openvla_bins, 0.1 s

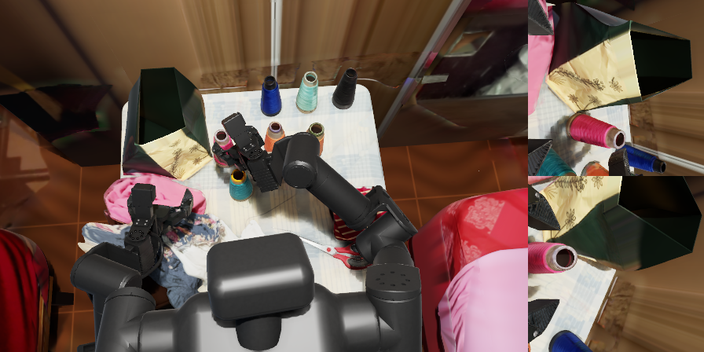R -88 -108 1205, -38 -37 85, 84 -53 15, 79. L -250 27 1149, 8 -56 82, 100 8 -4, 108. Camera 1331, -1 -30 -95

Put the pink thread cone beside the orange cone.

126 129 129 128 127 127 189 128 128 128 128 128 128 255
